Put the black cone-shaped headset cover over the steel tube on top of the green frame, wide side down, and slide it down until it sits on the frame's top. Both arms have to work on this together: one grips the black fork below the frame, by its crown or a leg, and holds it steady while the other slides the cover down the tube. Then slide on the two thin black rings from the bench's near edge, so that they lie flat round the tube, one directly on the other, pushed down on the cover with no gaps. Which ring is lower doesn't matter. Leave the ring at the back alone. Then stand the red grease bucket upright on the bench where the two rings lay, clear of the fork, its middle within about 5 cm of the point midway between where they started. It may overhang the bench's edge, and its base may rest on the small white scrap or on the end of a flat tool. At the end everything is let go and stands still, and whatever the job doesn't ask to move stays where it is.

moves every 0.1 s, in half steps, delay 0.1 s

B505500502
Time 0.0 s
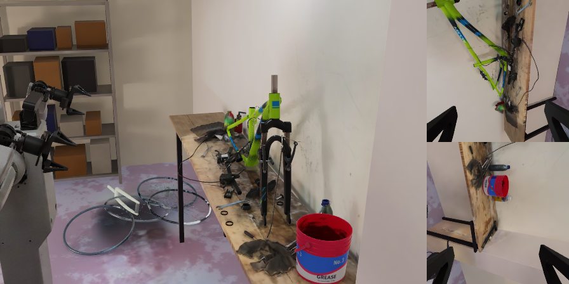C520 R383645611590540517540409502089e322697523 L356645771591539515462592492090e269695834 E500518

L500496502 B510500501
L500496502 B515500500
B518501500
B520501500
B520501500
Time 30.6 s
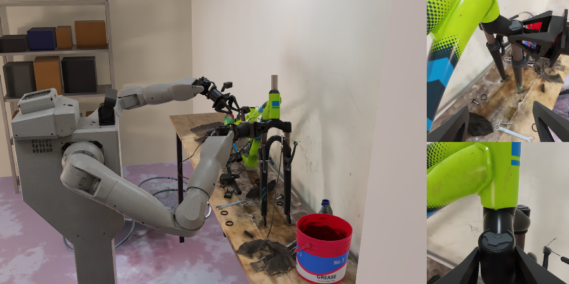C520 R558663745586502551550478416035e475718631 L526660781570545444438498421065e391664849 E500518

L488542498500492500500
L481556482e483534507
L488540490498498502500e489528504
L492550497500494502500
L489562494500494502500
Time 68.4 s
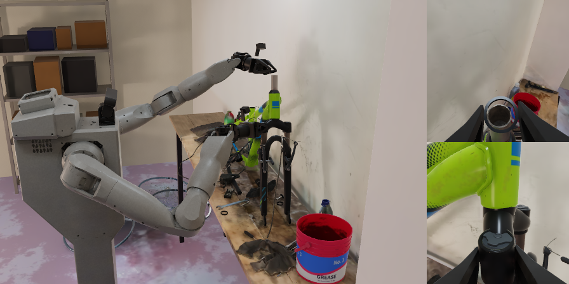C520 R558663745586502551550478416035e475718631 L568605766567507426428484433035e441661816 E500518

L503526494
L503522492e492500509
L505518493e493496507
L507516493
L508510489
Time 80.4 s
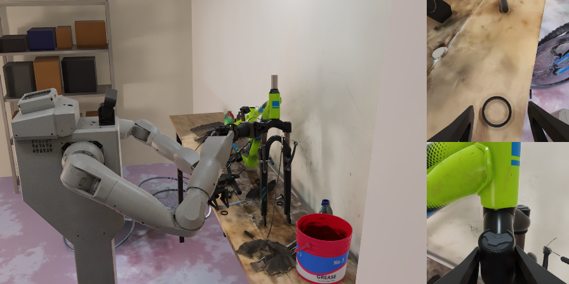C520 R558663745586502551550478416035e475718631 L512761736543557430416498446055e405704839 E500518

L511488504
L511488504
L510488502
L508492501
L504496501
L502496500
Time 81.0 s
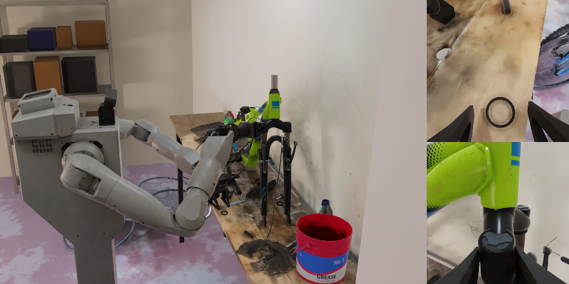C520 R558663745586502551550478416035e475718631 L513760737544557431416499446055e405704838 E500518

hold
hold
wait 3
L500510498502502500500
L503520496
L503524494
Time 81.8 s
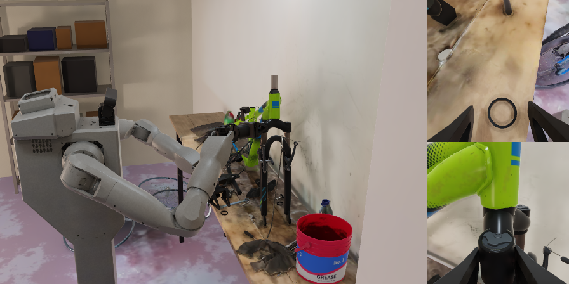C520 R558663745586502551550478416035e475718631 L515761737544557431416500446055e405704838 E500518

L499528494
L498526498
L496528499
L494524499
L496522497
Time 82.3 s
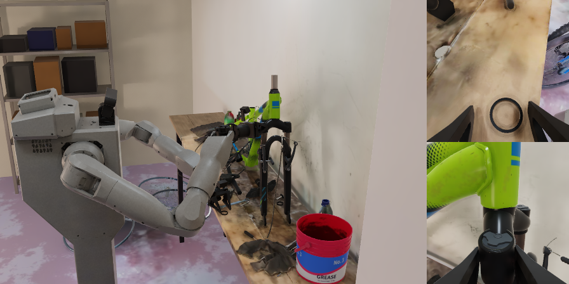C520 R558663745586502551550478416035e475718631 L515764736544557431416500446055e406706837 E500518

L497522495
L496524497
L494520497
L494518497e497516495
L494518499e497514495
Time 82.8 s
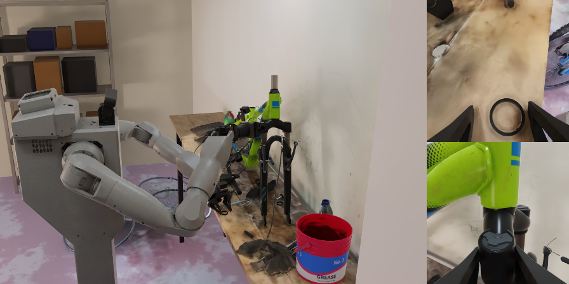C520 R558663745586502551550478416035e475718631 L516765736545556430416501446055e407707837 E500518

L492522499501500504460
L492518499501500504460
L487518496501502504460
L487518496501502504467
L488516498501502504467
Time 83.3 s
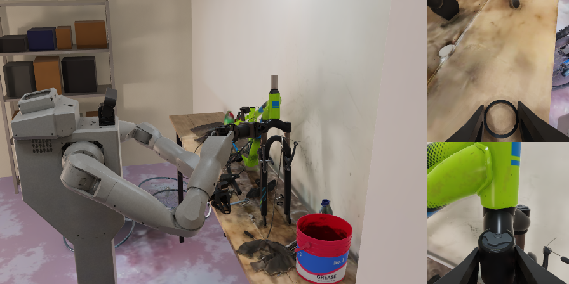C520 R558663745586502551550478416035e475718631 L517765737546556431416502445034e406707837 E500518

L488518498501502504467
L488518498
L488516498
L487516496
L487516496
L488518498
L488518498
L487516496
L487516496
L488516498
L488490498
L488462498
L492424513500496502490
L506394534497488495490
L523378563496480489490e452478528
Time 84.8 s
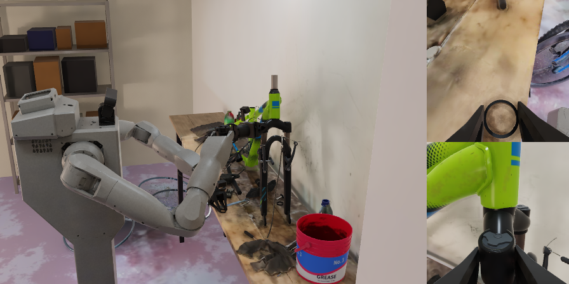C520 R558663745586502551550478416035e475718631 L514753738546557432417499444034e402704839 E500518

L525386579496476489490e444484529
L512410583493474493490
L498432579494476499490
L507416576495476495490
L515396578495476491490
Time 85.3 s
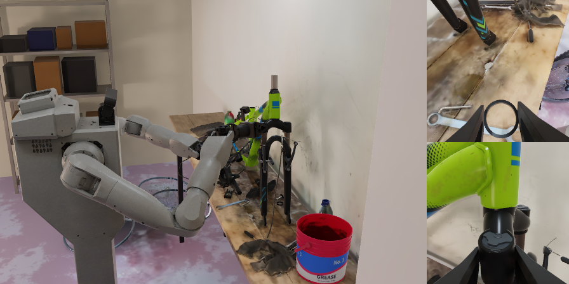C520 R558663745586502551550478416035e475718631 L517733754560552439429499429034e393699845 E500518

L517388574496478489490e461480515
L516390570496480489490e465486512
L514398561494482491490
L509414554492486497490
L515396551495490493490
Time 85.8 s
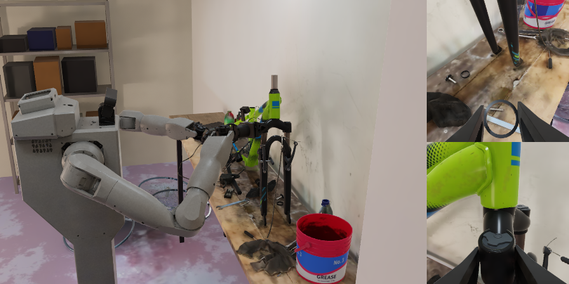C520 R558663745586502551550478416035e475718631 L520709769571545447441498419034e386693848 E500518

L520372548496492489490
L523364545494494487490e508488499
L520374536494498489490e517494497
L521388528494502491490
L521402518495504495490
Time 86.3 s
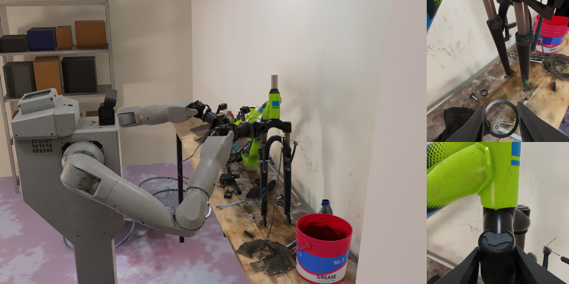C520 R558663745586502551550478416035e475718631 L525679779576537447443499418034e388689849 E500518

L523378518495504491490
L521358520494504487490
L523358520494504487490
L523370518496504489490
L530374511494504489490
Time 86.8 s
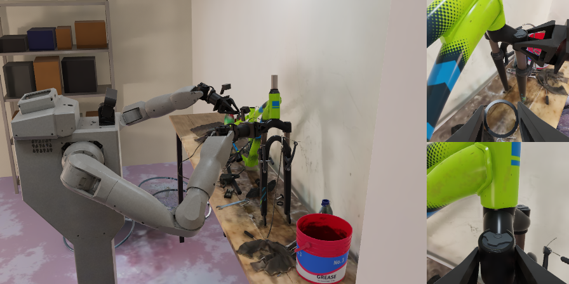C520 R558663745586502551550478416035e475718631 L531650783575530441438498421034e400683845 E500518

L533372506492506490490
L541372497492506490490
L548372490490506490490
L556380479487506492490
L562386472487506494490
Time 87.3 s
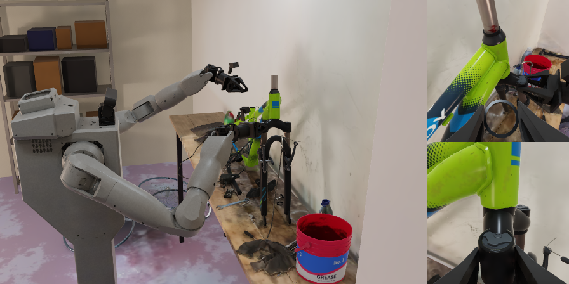C520 R558663745586502551550478416035e475718631 L543623782572521434434494425034e418675836 E500518

L569396465487506494490
L572400460487508496490
L575404456485508495490
L575402456485506495490
L558426459489506496490e553438438
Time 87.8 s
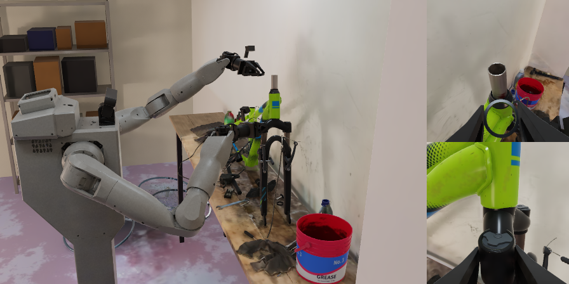C520 R558663745586502551550478416035e475718631 L560605774569513428430487430034e434665823 E500518

L540452466493504495490e532452457
L524464478495502495490
L517466493494500497490
L514480498
L505490495
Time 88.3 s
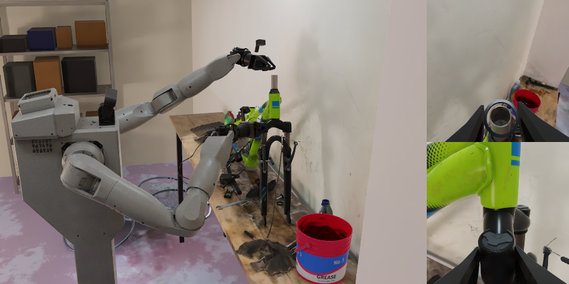C520 R558663745586502551550478416035e475718631 L568600769567510427428484432034e442657814 E500518

L501496492
L503504496e492496509
L501504494e490494510
L500504498
L497492504
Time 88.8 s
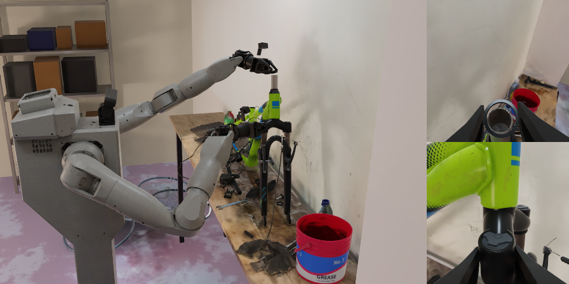C520 R558663745586502551550478416035e475718631 L569604765566511426427484433034e442657814 E500518

L499490508
L499492508
L497490506
L497490506
L499490508
L499490508
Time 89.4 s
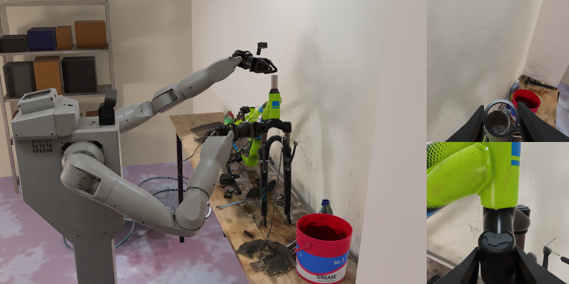C520 R558663745586502551550478416035e475718631 L568603765567510426427485433034e442657814 E500518

L499492506
L499494504
hold
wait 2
L500506500498500498490
L502516500
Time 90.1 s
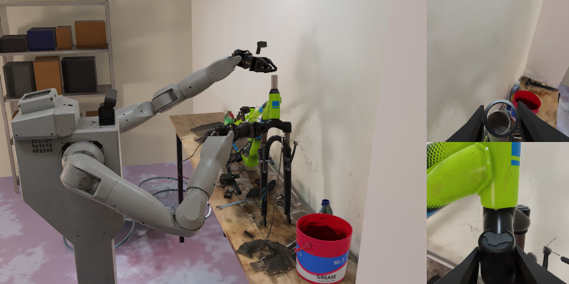C520 R558663745586502551550478416035e475718631 L568601766567508426428486432034e442658815 E500518

L502526500
L504530501
L502528498
L503524496498500500490
L503522494
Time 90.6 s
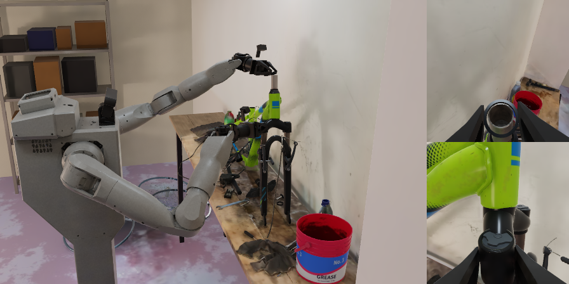C520 R558663745586502551550478416035e475718631 L569606766567507426428486432034e441660816 E500518

L503522494e492498509
L505516493e495492505
L507514493
L508510487
L511510486
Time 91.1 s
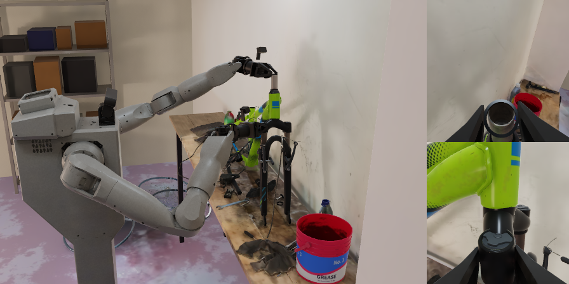C520 R558663745586502551550478416035e475718631 L569607765567505426428485433034e440659817 E500518

L511512486507502507490
L506512487510504510490
L507514493518502515490
L505510493521504518490
L505506495521502518490e506438475
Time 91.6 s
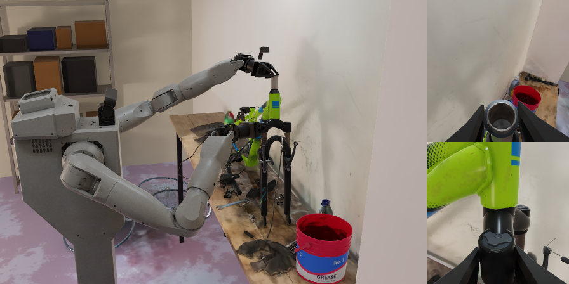C520 R558663745586502551550478416035e475718631 L570609764564518425427485433034e442654813 E500518

L503502494521502518490e505436472
L502494498520502514490
L502488498516500511490
L500496498509500506490
L499510496
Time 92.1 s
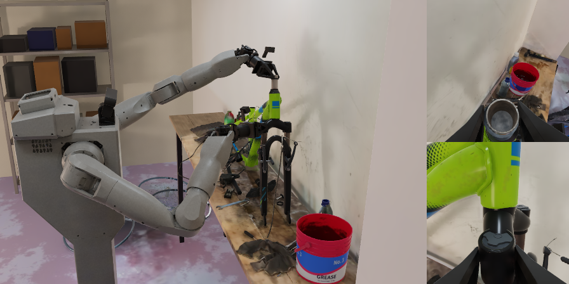C520 R558663745586502551550478416035e475718631 L571611763559536428427485433034e443644808 E500518

L499520496
L499526494e489500514
L501528496e489498514
L499520496
L499514496
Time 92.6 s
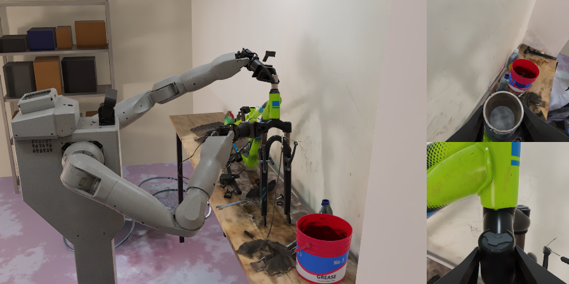C520 R558663745586502551550478416035e475718631 L571616761558537428427484433034e442644810 E500518

L499518496
L499522496
L501528494
L503528494e492498509
L501522496e490492508
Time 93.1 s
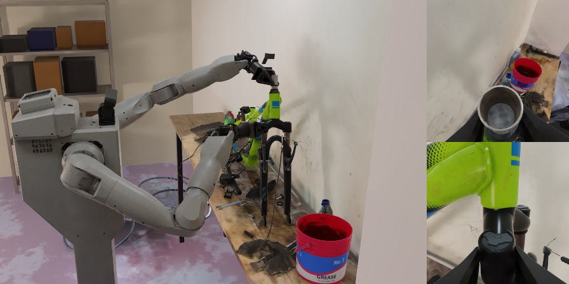C520 R558663745586502551550478416035e475718631 L571621760558536427427484434034e441646812 E500518

L500510498
L500510498
L501514496
L499512496
L499514496
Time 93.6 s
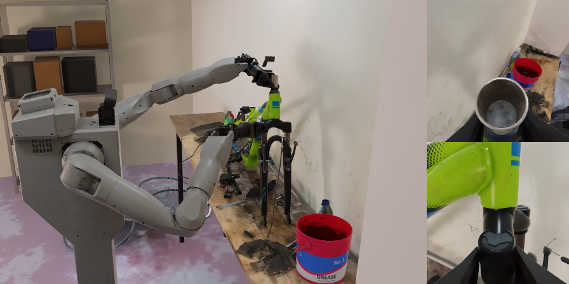C520 R558663745586502551550478416035e475718631 L571622760559536428427486433034e440645813 E500518

L501520494e493494505
L501520496e493492503
L500516498
L500516498
L502516498
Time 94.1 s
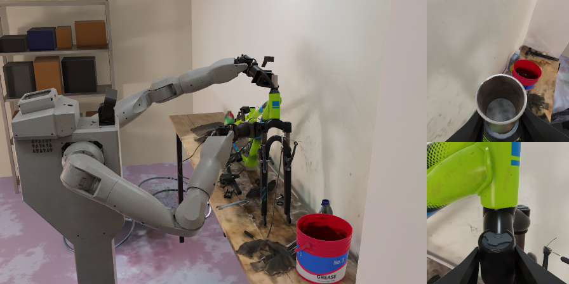C520 R558663745586502551550478416035e475718631 L570622760559535427427485433034e439644814 E500518

L502516498
L502516498
L502516498
L502514498
L502514498
R500500500500500500521 L500502500502500502518
R500500500500500500521 L500492502502500502518
R500500500500500500514 L502494502502500502516
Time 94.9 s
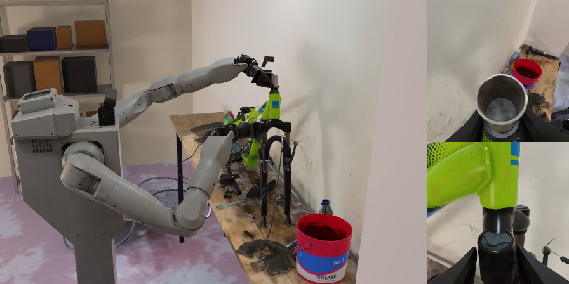C520 R558663745586502551550478416053e475718631 L570624760559538429428485432047e438644814 E500518

Re503492492 L499480496
R476500488e498502477 L485478514
R452494471 L472478530
R438500461 L461476540
R441510455499498504500 L458472552497498495500
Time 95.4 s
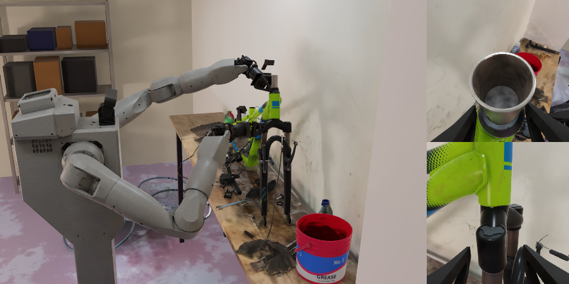C520 R551661740586501550549477416054e474718626 L567626762557540428427484433050e436644817 E500518

R446514450 L457470551497498495500
R467510470e491500456 L470472531495498495500
R482512462499498508500e493488448 L467474525497496493500
R490510443498496512500 L457476527499496494500
R489504423498498512500 L445476527497496493500
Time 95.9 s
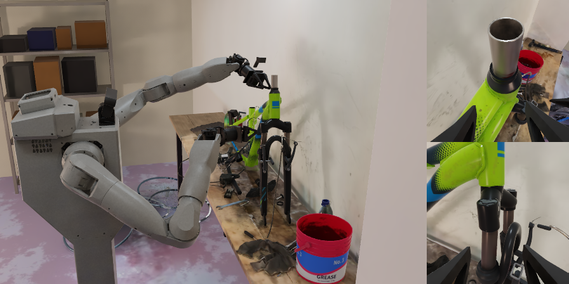C520 R543663729585507552552480417054e471720615 L559626770559540430429486431050e428646825 E500518

R495508446499500508500 L464472530497496493500
R498518455496498510500e490476439 L460472532497494493500
R496520451498496514500e488466429 L454476529499490494500
R501512427498498514500 L442478518499494494500
R512494433499502506500 L457474523497496493500e452492528
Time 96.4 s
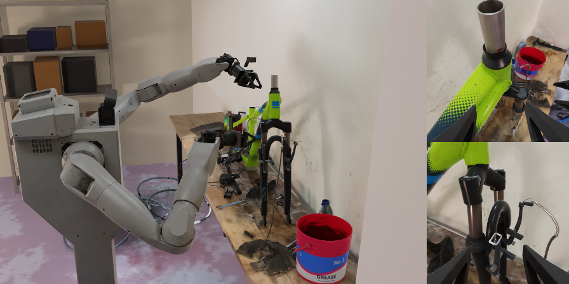C520 R542666714583517553555484418054e468716600 L549625775564540434433488427050e418648834 E500518

R508504444496500510500e485462436 L459474527497494493500e450492528
R499520449497496516500e482456430 L452468528499490492500
R500514431497496516500 L440466520497492491500
R511494435499502506500 L458468521497494493500
R508500444497500508500 L459476525497494493500
